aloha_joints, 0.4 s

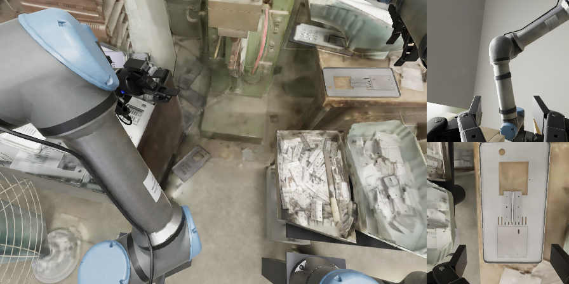R joints -98 -124 -70 -77 90 -102, 691 -478 168, -1 0 -100, 100 6 -1, 87. L joints -58 -122 -94 -172 54 -74, 415 169 317, -29 -88 38, -12 -36 -93, 57. Camera 72 -2 761, 41 10 -91, 11 -99 -6
[-1.004, -2.129, -1.639, -3.002, 0.947, -1.287, 0.65, -1.704, -2.158, -1.226, -1.339, 1.570, -1.779, 0.99]

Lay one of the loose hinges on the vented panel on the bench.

done
